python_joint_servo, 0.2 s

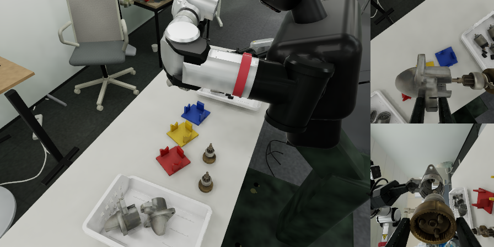R joints 4 -48 5 -108 32 -42 68, 318 -176 316, 56 83 -2, -1 -1 -100, 62. L joints -111 38 -67 -91 83 84 44, 403 -38 409, 23 -15 -96, -56 -83 0, 17. Camera 41 691 913, 31 -61 -73, -89 -45 0
right.servo_j([0.071, -0.833, 0.081, -1.881, 0.565, -0.735, 1.192])
right.gripper.move(0.062)
left.servo_j([-1.929, 0.669, -1.164, -1.580, 1.444, 1.470, 0.769])
left.gripper.move(0.017)

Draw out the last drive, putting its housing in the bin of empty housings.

right.servo_j([0.083, -0.832, 0.068, -1.880, 0.555, -0.753, 1.188])
right.gripper.move(0.021)
left.gripper.move(0.000)
